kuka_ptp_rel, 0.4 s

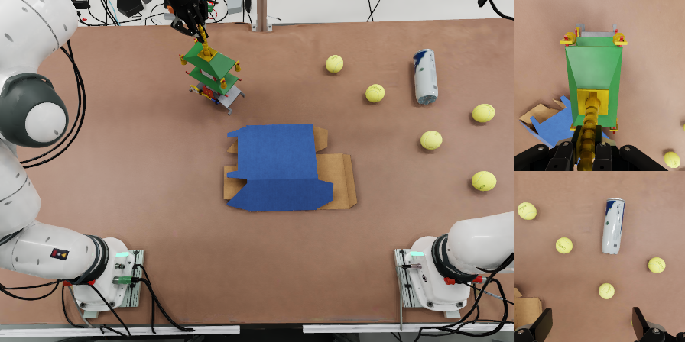R joints -3 1 0 -87 -1 88 -3, 557 -561 478, -1 -2 -100, -1 -100 2, 88. L joints -12 29 -15 -71 -12 96 -79, 603 187 344, -18 -29 -94, 82 -57 2, 19. Camera -81 21 1039, 35 1 -94, 0 -100 -1

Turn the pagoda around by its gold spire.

R: GRIP(89.1)
L: PTP_REL {A1 0.24, A2 1.57, A3 -1.28, A4 3.70, A5 3.47, A6 -6.90, A7 14.61}
L: GRIP(0.2)
